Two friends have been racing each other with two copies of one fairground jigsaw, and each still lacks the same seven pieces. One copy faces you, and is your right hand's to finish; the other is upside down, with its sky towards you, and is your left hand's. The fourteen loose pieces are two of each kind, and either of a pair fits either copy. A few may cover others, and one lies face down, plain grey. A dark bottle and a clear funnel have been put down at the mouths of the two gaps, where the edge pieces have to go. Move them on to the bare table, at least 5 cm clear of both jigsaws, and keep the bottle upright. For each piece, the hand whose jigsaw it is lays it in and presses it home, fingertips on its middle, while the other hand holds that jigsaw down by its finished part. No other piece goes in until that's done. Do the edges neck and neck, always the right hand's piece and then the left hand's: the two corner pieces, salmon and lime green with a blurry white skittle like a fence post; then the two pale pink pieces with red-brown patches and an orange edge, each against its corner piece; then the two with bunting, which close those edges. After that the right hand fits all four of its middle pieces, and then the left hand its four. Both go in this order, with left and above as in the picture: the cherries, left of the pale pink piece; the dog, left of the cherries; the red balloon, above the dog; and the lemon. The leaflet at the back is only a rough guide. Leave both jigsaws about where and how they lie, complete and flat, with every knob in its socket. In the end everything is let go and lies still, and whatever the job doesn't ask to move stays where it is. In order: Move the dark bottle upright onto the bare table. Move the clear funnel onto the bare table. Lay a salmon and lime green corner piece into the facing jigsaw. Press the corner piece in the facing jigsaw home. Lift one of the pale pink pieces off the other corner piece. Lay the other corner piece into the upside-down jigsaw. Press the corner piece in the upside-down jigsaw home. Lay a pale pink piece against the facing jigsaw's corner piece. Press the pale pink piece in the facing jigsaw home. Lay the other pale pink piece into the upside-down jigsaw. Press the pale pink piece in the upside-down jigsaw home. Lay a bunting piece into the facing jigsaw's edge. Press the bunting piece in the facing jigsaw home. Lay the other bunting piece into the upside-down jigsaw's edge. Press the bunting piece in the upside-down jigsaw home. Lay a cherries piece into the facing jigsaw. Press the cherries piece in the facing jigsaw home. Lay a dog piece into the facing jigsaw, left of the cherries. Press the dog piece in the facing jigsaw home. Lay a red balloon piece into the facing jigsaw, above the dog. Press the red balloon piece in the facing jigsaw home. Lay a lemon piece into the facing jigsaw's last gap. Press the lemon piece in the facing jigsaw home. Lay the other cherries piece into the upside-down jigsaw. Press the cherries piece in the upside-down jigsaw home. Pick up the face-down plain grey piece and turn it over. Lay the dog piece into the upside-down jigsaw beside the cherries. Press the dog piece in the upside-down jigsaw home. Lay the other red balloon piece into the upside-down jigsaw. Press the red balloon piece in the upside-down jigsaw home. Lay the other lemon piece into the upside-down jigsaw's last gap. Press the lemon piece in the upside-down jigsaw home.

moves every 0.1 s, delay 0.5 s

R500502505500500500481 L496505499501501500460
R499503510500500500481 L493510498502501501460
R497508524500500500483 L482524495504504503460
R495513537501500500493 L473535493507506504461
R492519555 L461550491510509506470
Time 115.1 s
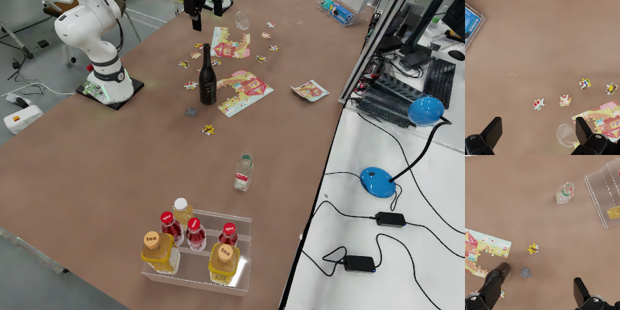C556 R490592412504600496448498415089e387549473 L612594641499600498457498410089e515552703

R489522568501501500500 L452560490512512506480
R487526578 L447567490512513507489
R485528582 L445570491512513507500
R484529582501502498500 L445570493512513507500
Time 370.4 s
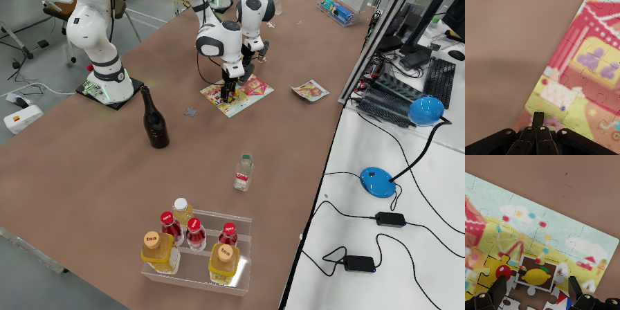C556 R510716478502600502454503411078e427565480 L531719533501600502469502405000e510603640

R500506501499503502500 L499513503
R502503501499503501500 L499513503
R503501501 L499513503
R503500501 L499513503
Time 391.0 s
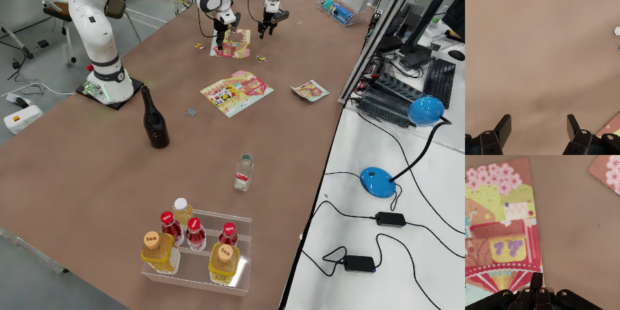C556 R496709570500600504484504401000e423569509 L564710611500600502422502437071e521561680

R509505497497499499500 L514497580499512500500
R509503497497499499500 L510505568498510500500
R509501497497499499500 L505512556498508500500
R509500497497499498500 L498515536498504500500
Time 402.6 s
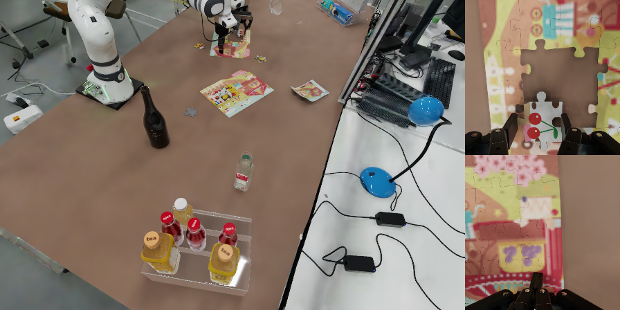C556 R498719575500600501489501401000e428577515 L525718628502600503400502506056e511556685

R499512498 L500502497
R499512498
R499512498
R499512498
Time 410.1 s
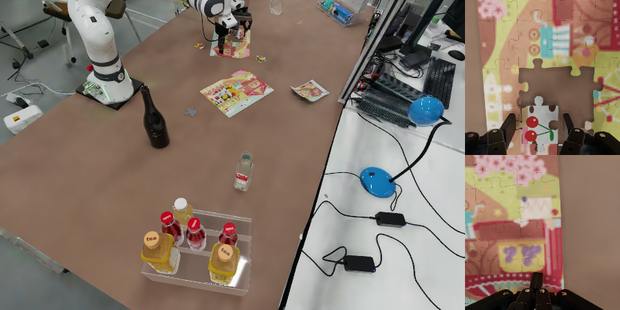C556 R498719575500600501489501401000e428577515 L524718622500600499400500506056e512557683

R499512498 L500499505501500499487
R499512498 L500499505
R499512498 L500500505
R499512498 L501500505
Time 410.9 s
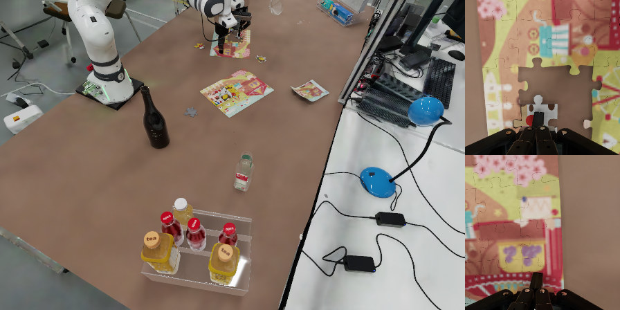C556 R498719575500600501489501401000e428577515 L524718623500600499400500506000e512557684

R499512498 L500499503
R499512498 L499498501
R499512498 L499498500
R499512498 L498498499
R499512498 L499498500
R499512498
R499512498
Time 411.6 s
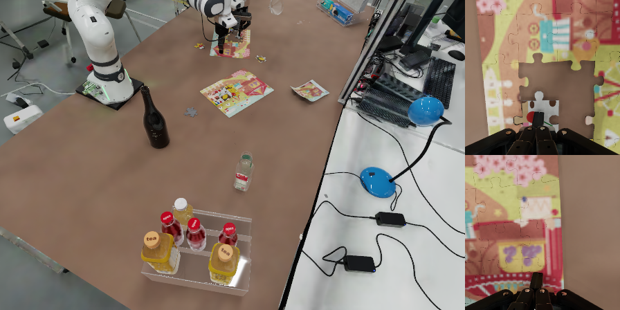C556 R498719575500600501489501401000e428577515 L524718624500600500400500506000e512557684

R499512498 L501500501
R499512498 L500503500
R499512498 L500506500
R499512498 L499508499
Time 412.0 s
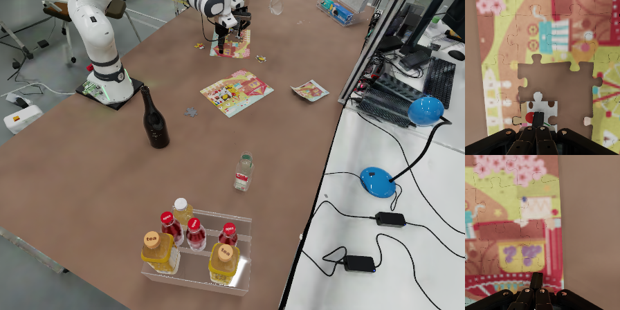C556 R498719575500600501489501401000e428577515 L524718624501600500400501506000e511557684

R499512498 L499509499
R499512498 L498510498
R499512498 L499510498500498501500
R499512498 L499510499499496501500
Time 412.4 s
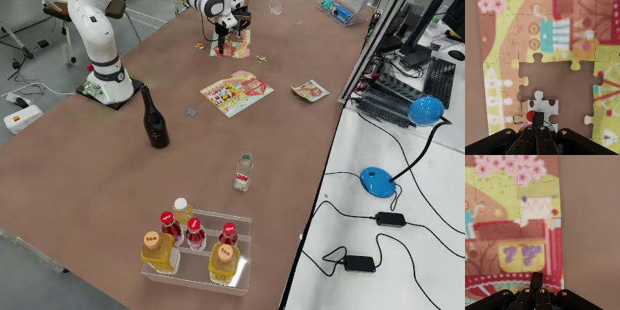C556 R498719575500600501489501401000e428577515 L524718624501600500400501506000e511556684

R499512498 L500510499499494502500
R499512498 L500510499499493502500
R499512498 L500510500499493502500
R499512498 L500511499499492502500
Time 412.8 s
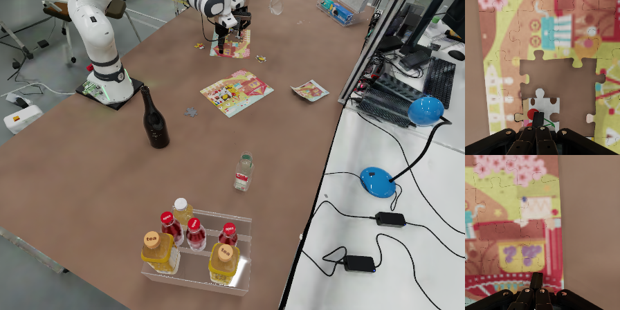C556 R498719575500600501489501401000e428577515 L524718625502600501400502505000e511557684

R499512498 L498511499499494502500
R499512498 L498512499499496502500
R499512498 L498511498499498502500
R499512498 L498511498
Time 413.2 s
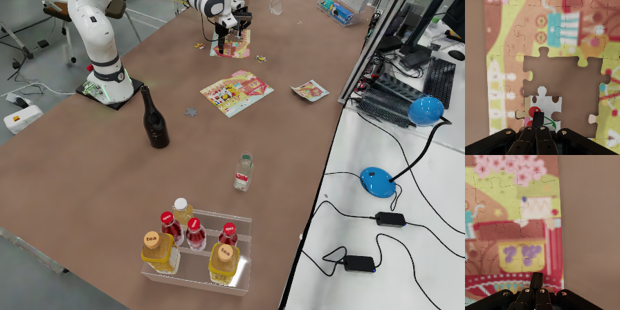C556 R498719575500600501489501401000e428577515 L525719626503600501400503500000e511557683

R499512498 L498510498
R499512498 L498509498
R499512498 L500500500500500500500
R499512498
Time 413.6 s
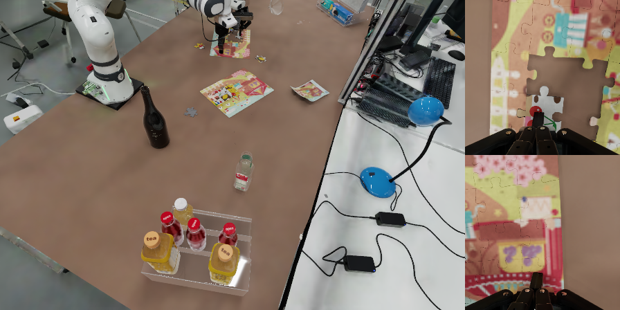C556 R498719575500600501489501401000e428577515 L525719626503600502400503495000e511557683

R499512498
R499512498
R499512498
R499512498
R499512498
R499512498
R499512498
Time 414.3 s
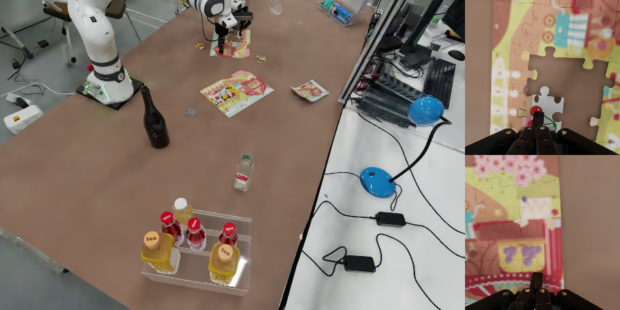C556 R498719575500600501489501401000e428577515 L525719626503600502400503495000e511557683

R499512498
R499512498
R499512498
R499512498 L500502500
R499512498 L500502500
R499512498 L500503500
R499512498 L500504500
R499512498 L500504500
R499512498 L500504500
R499512498 L500504499
R499512498 L500504499
R499512498 L500504499
R499512498 L499504499
R499512498 L499504499
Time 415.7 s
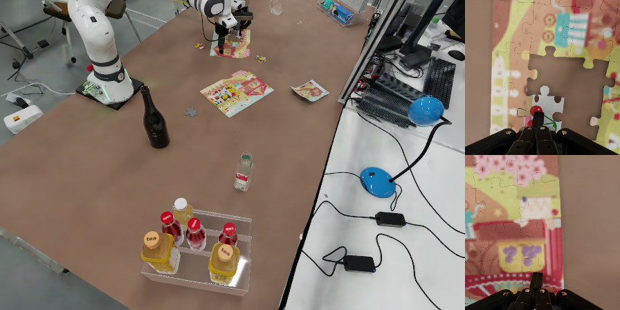C556 R498719575500600501489501401000e428577515 L526719626503600502400503495000e510557683

R499512498 L499504499
R499512498 L500502499499500502500
R499512498 L500500500498500503500
R499512498 L500498500498500503500
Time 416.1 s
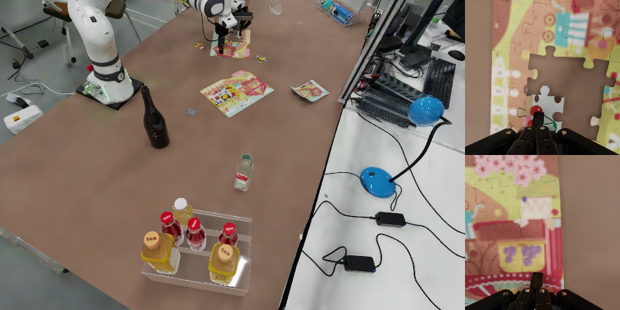C556 R498719575500600501489501401000e428577515 L526719626503600502400503495000e511557683

R499512498 L500496500498501503500
R499512498 L500495500
R499512498 L500494500
R499512498 L498493497
R499512498 L496493493
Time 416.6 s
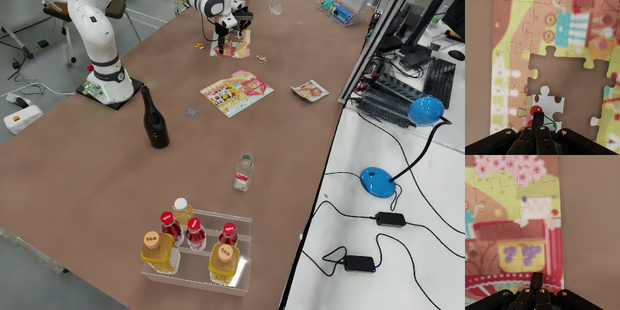C556 R498719575500600501489501401000e428577515 L526719626503600502400503494000e511557683

R499512498 L496494494
R499512498 L498495494
R499512498 L500496495
R499512498 L501497495
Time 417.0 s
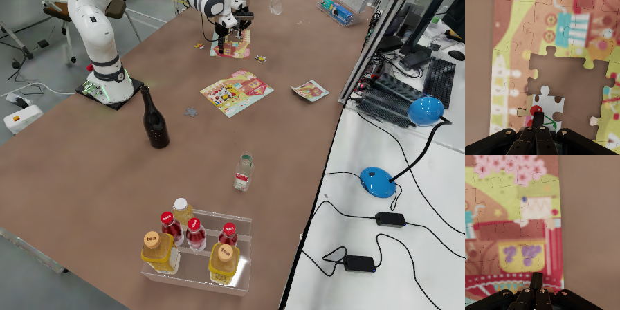C556 R498719575500600501489501401000e428577515 L525719626501600501400501494000e511557684

R499512498 L501498495
R499512498 L501498495
R499512498 L501499495
R499512498 L501500495
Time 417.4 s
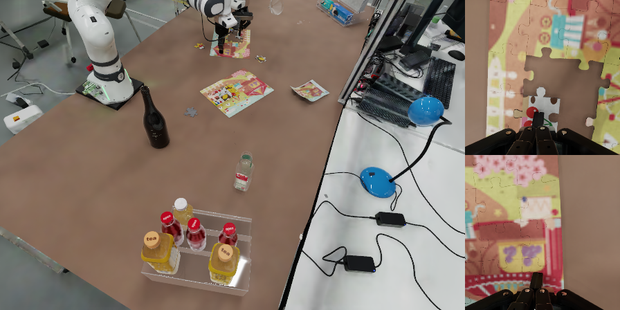C556 R498719575500600501489501401000e428577515 L524719625501600501400501494000e511557684

R499512498 L501500495
R499512498 L501501496
R499512498 L501502496
R499512498 L500503497
R499512498 L500504498
R499512498 L500506499
R499512498 L499508500
R499512498 L499509501
R499512498 L499509501
R499512498 L499509501
R499512498 L499509501
R499512498 L499509501
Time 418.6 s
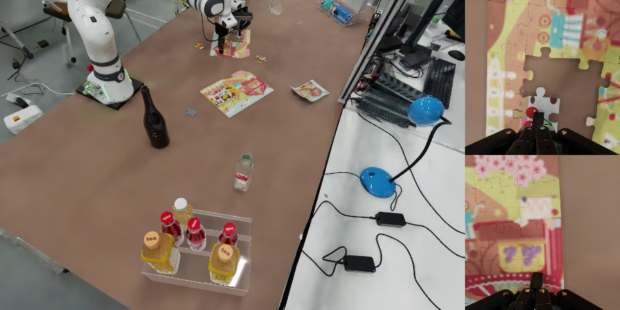C556 R498719575500600501489501401000e428577515 L524719626501600501400501495000e511557683

R499512498 L499509501
R499512498 L499509501
R499512498 L499509501
R499512498 L499509501
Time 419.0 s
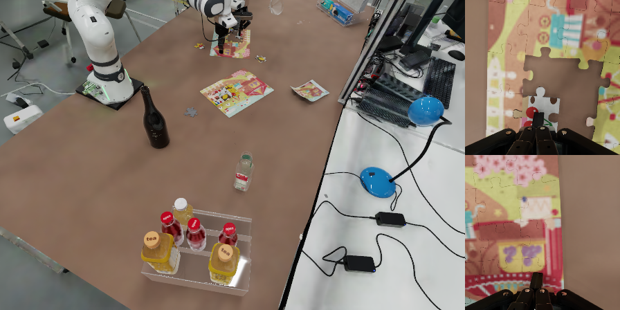C556 R498719575500600501489501401000e428577515 L524719625502600500400502495000e511557683

R499503499 L499509501
R500495500 L499509501
R500490500500500500540 L499509501
R499484500500500500540 L499509501
R496475489500501500540 L499509501
R492467477500501501540 L499509501
R484468453499502501540 L499509501
R477472432499503501540 L499509501
R471479419499503501535 L499509501
R469485414499503501526 L499509501
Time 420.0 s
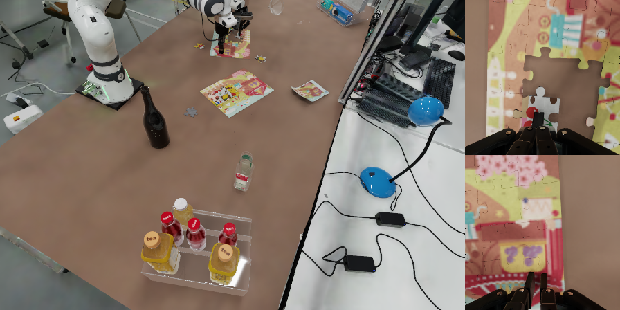C556 R498717576501600501489502401020e427575513 L524719625502600500400502495000e511557683

R468489414500503500517 L499509501
R468490416500503499508 L499509501
R469491418500503499500 L499509501
R470490419500503499500 L499509501
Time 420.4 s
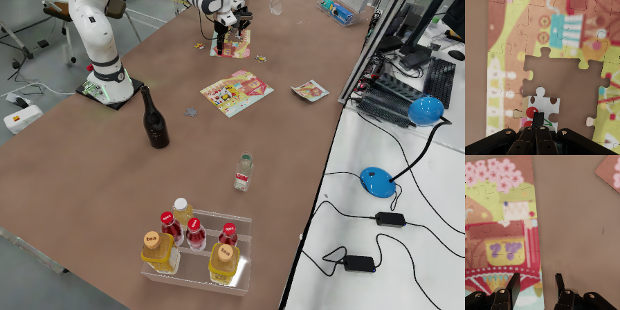C556 R496712565500600501487501401051e423570508 L524719625502600500400502495000e511557683

R471490420501503499500 L499509501
R472489421501503499500 L499509501
R472489421501503498500 L499509501
R473489422501502498500 L499509501
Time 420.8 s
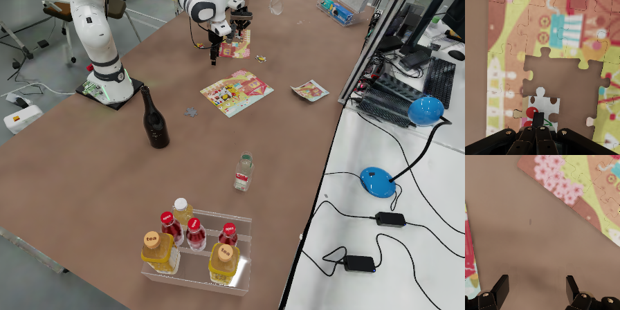C556 R489711539499600500483500401073e417562498 L524719625502600500400502495000e511557683

R473490423501502498500 L499509501
R474490423500502498500 L499509501
R475491424500503498500 L499509501
R476491424500503498500 L499509501
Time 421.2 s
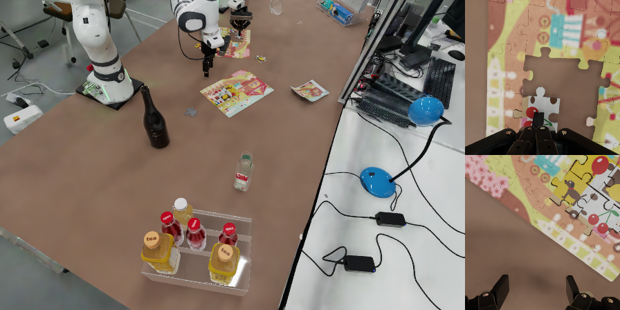C556 R482711515498600500479500402073e411556490 L524719625502600500400502495000e511557683

R477493425501502498500 L499509501
R478496426501502498500 L499509501
R482504437 L499509501
R486512448500502498500 L499509501
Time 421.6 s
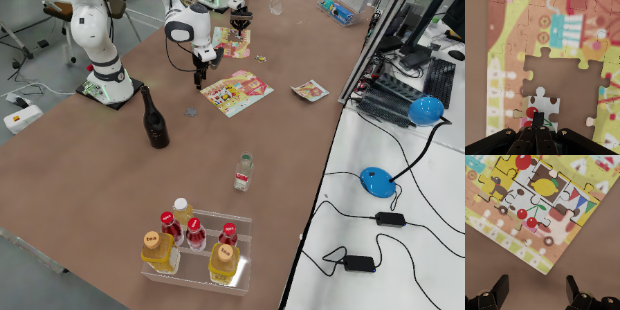C556 R474710490498600501476500403073e404553482 L524719625502600500400502495000e511557683

R493516469 L499509501
R498519483 L499509501
R502518492 L499509501
R504515496 L499509501
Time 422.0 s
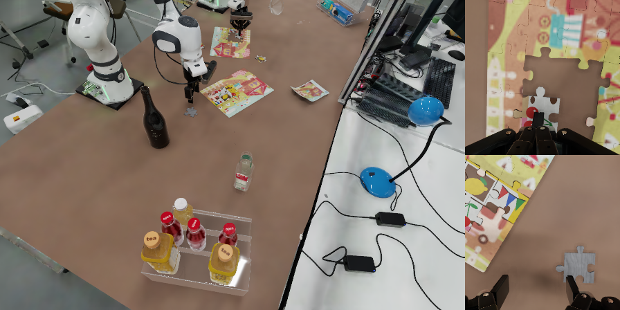C556 R467711467498600501473501404073e400552477 L524719625502600500400502495000e511557683

R506511497 L499509501
R508508497 L499509501
R509504497 L499509501
R509502496 L499509501
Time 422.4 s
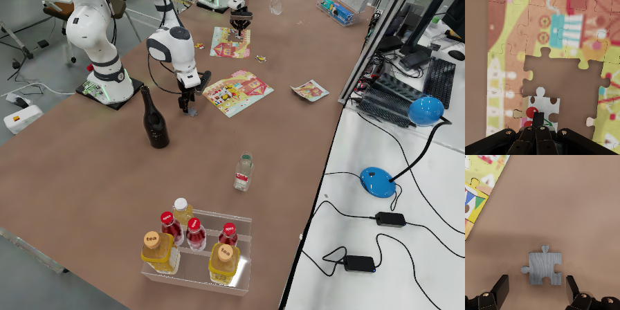C556 R463715457500600502470502404073e403553475 L524719625502600500400502495000e511557683

R509500496 L499509501
R509499496 L499509501
R509499497 L499509501
R509499497 L499509501
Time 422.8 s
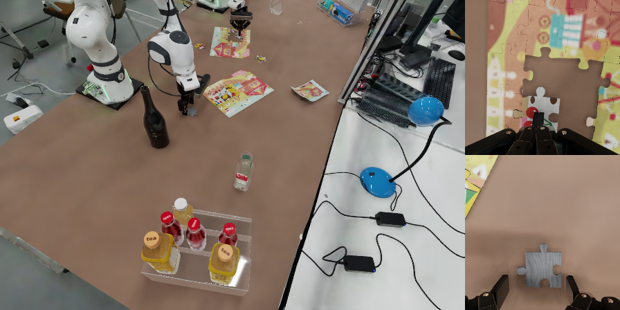C556 R462718457499600501471501404073e408554475 L524719625502600500400502495000e511557683

R508500498 L499509501
R505501498 L499509501
R502501499 L499509501
L499509501
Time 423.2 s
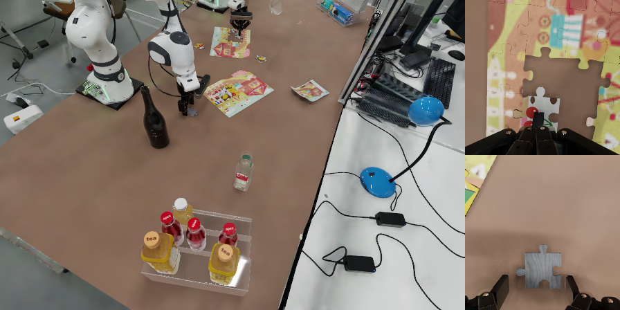C556 R462719457499600501471501404073e408555475 L524719625502600500400502495000e511557683

L499509501
L499509501
L499509501
L499509501
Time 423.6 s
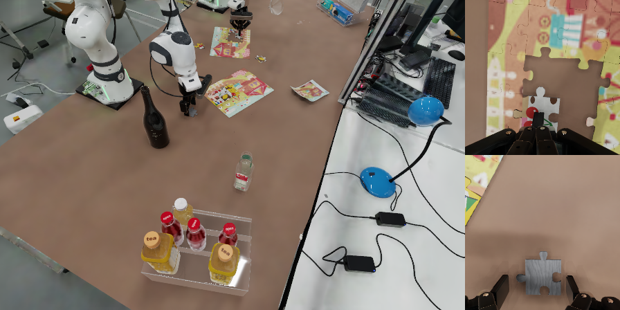C556 R464718456500600501471501404073e409555475 L524719625502600500400502495000e511557683

R500501500 L499509501
R500502500 L499509501
R500503500 L499509501
R500504500 L499509501
R501505499 L499509501
R501506499 L499509501
R501505499 L499509501
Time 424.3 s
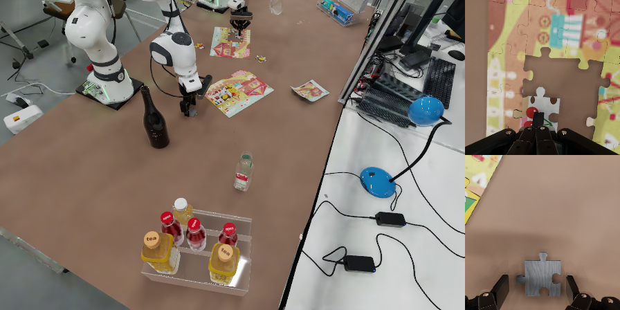C556 R464719456500600501471501404073e410555475 L524719625502600500400502495000e511557683

R501504499 L499509501
R501503499 L499509501
R501501499 L499509501
L499509501
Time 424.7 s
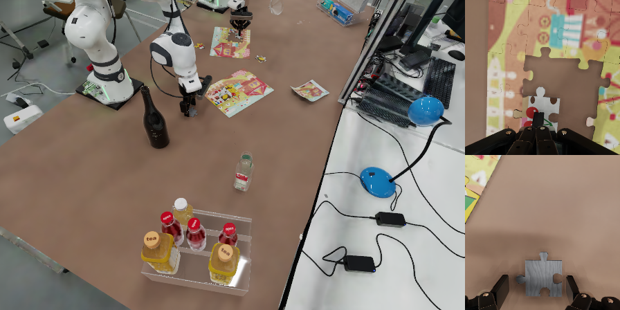C556 R464720457500600501471501404073e410555475 L524719625502600500400502495000e511557683

L499509501
L499509501
L499509501
L499509501
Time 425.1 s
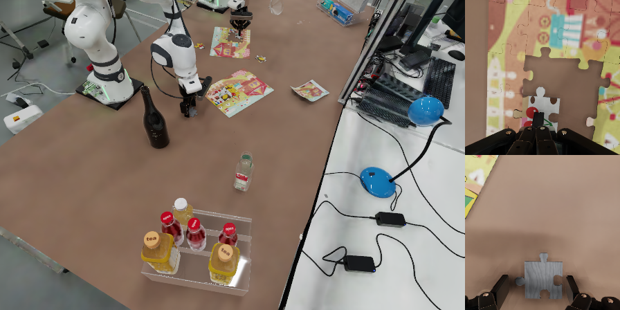C556 R464721457500600501471501404073e412556475 L524719625502600500400502495000e511557683

L499509501
R500501499500500500495 L499509501
R500500499500500500495 L499509501
L499509501
L499509501
R500500501500500500495 L499509501
R500500501500500500495 L499509501
L499509501
L499509501
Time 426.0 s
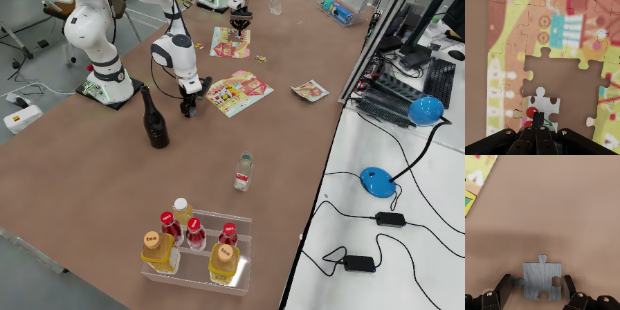C556 R464721456500600501471501404067e412556475 L524719625502600500400502495000e511557683

L499509501
L499509501
R500500500500501500488 L499509501
R500500500500501500488 L499509501
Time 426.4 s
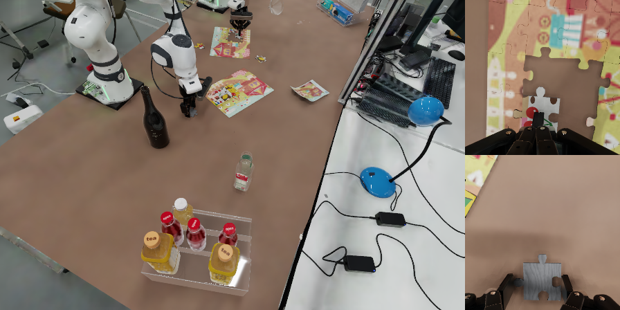C556 R464721456500600501471501404062e412556475 L524719625502600500400502495000e511557683

R500500500500501500490 L499509501
R499501500500501500493 L499509501
R499501500500501500493 L499509501
R499501500500500500493 L499509501
L499509501
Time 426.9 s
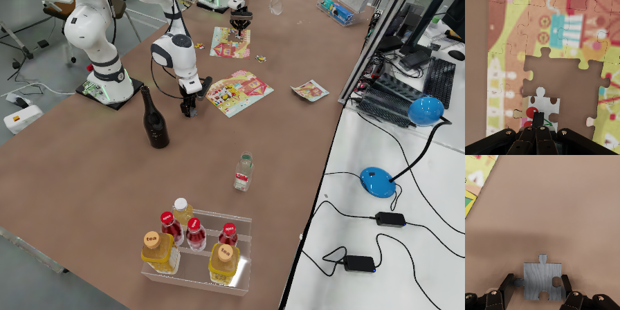C556 R464721456500600501471501404059e412556475 L524719625502600500400502495000e511557683

L499509501
L499509501
L499509501
L499509501
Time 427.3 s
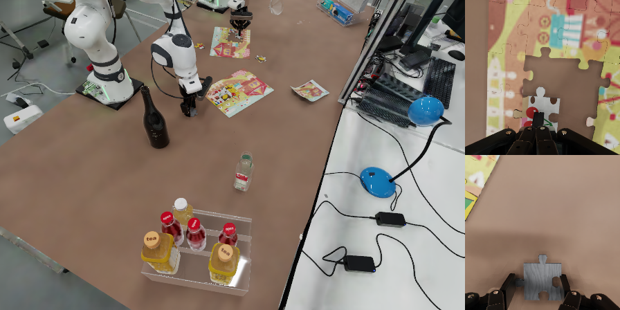C556 R464720456500600501471501404057e412556475 L524719625502600500400502495000e511557683

L499509501
R499499499500500501460 L499503500
R499496499 L500496500
R499492500 L500491500
R499487500 L500486500
R499476500502499500490 L500475500499498503540
R499465503504498499490 L501464501497497505540
R500453507507496497490 L504453500494493510540
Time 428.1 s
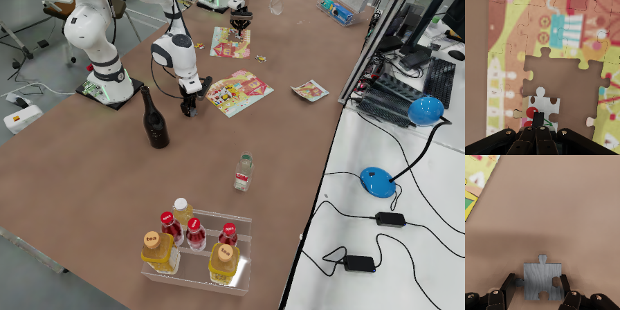C556 R465720456501600501471501404057e412556475 L524719625502600500400502495000e511557683

R500444509510493495490 L506446501492491513540
R500439512513489493490 L506441500490488518540
R500436515516488492490 L505438496489486521540
R505435523518486490490 L505435485487484525536
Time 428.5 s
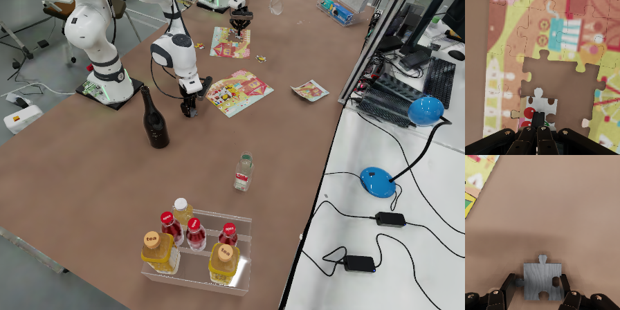C556 R465719455500600501472501404057e410555475 L523717624498600500400498492006e510556685

R510434530519485488490 L507433476486482527527
R521437542521484485490 L511433463484480530518
R530441552522482484490 L513434454484478533509
R537449560523481482490 L516438444483477533500
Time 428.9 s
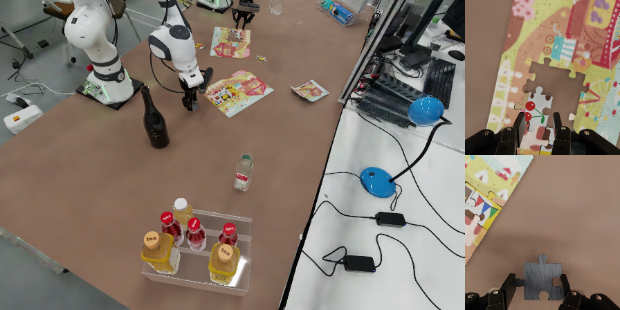C556 R467707456504600509479509403057e397551474 L524706624483598492404482478042e503552694

R541456563522481482490 L519443438483477533500
R543462563522482481490 L521448434483477531500
R544465563521482480490 L522451432483477531500
R546467561520483479490 L523452431482477530500
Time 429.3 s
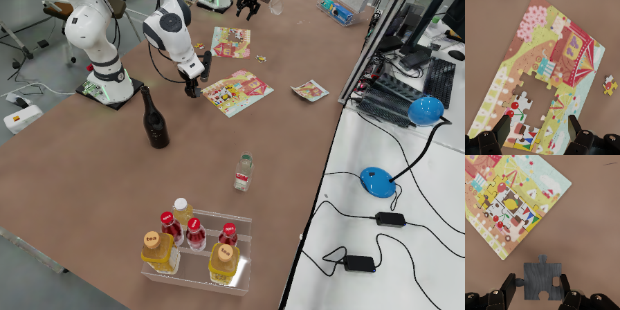C556 R472691463513595527495527404057e381549473 L526689618460589476420454462074e499550702

R547468559519484479490 L524451431481477529500
R548469558518485478490 L524450430480477527500
R549469557517485477490 L525449431479477526500
R550469557517486476490 L521451430477479526500
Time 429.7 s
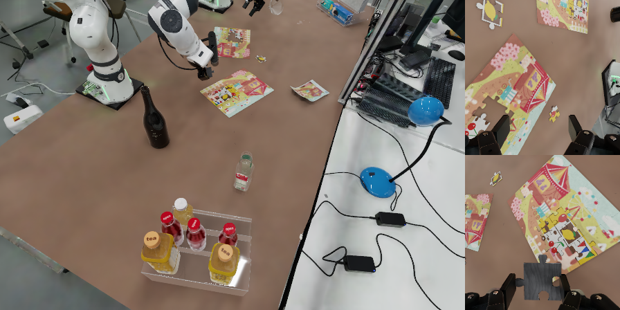C556 R484679481525583549519546413057e379549471 L531673603444567451451426454074e505551701

R550469557517487475490 L517454430476480525500
R551469557516489474490 L509464434478484520500
R550470557516490473490 L503473440481488515500
R549471558515491473490 L500480453486492508500
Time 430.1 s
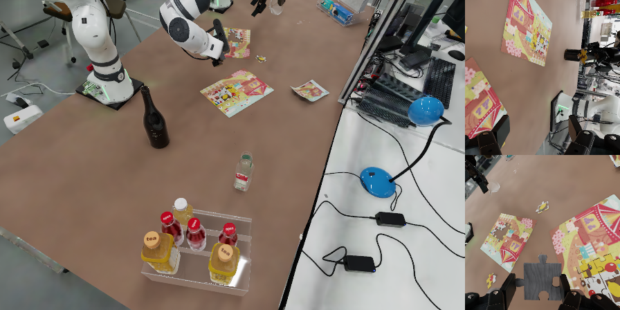C556 R497670499533565568543554427057e386549472 L536661584444540428486409460074e513553695

R549471560515491472490 L500484464490495503500
R547473561514493472490 L503485476493497500500
R546475563514494472490 L506485484494497498500
R539481558512495477490 L507486489495497497500
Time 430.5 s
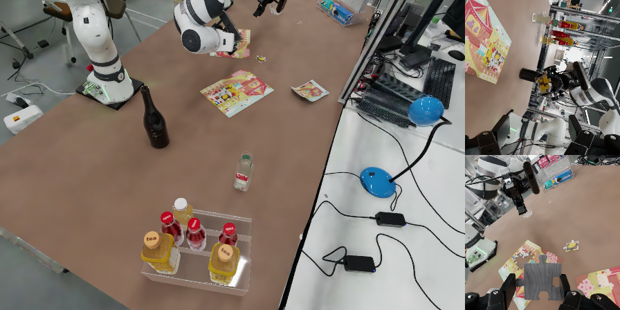C556 R511661516540542581564551442057e398551477 L539651566453511413518404478074e519557689

R532486554509495482490 L506487491495497497500
R523490541506496488490 L506487492495497497500
R516490531504496493490 L506487492495497497500
R508488519503497496490 L504489494496498498500
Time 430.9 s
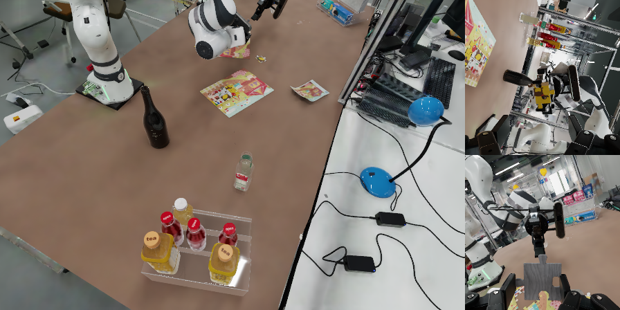C556 R525653533544517588580538453057e411556483 L537650557455503411525405484074e523560685

R503487511502497497490 L503493497
R500486507502497498490 L502496499
R498487506502497498490 L502498501
R498488506502497498490 L501499502
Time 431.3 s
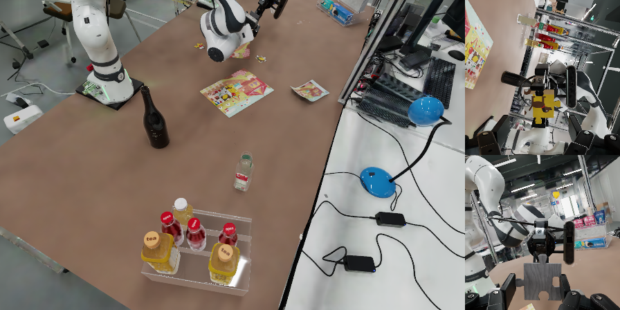C556 R534652548544503590586528457057e421562489 L538649556456502410525404486074e523560684

R497489506502497498490
R497491505501498499490
R497494503
R498496502
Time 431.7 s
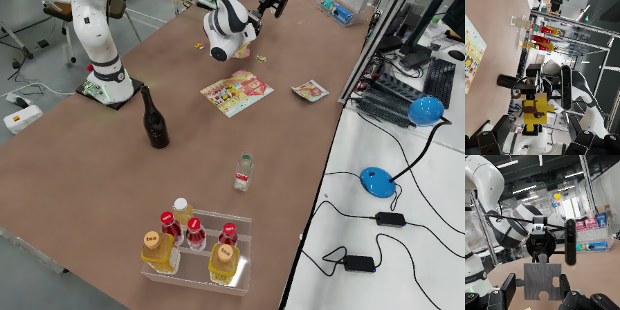C556 R536652550544502590586526457057e423564490 L538647554457500410523403489074e523560684

R498497500
R498498499
R498499499
R498499499
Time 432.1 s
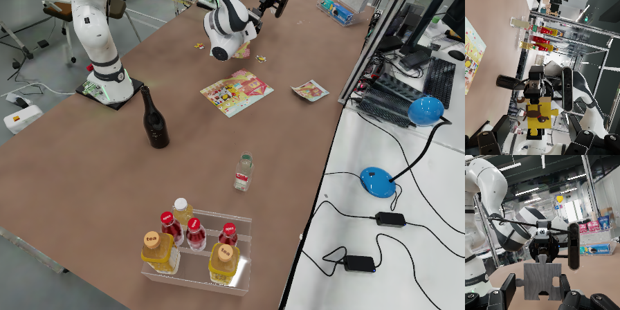C556 R536650551543500590587526459057e423564491 L539647555458500409523403489074e523560685

R498499500
R497499500
R497499500
R497500500
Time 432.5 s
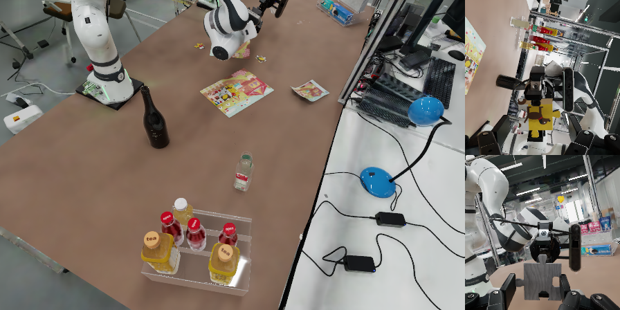C556 R536649551542500591588525459057e423564491 L539647555458500409523403489074e523560685

R497501500
R498502500
R498502499
hold
hold
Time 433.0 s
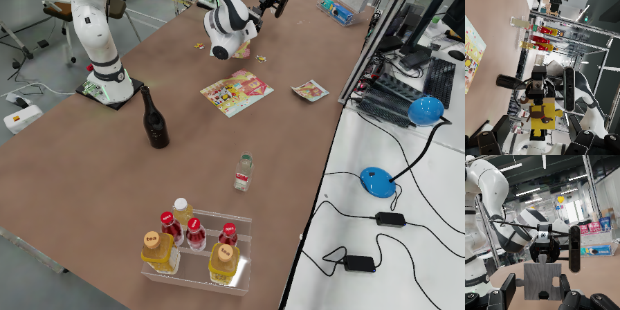C556 R536648551542500591588526459057e423563491 L539647555457500410524403489074e523560685

hold
hold
hold
L500500499
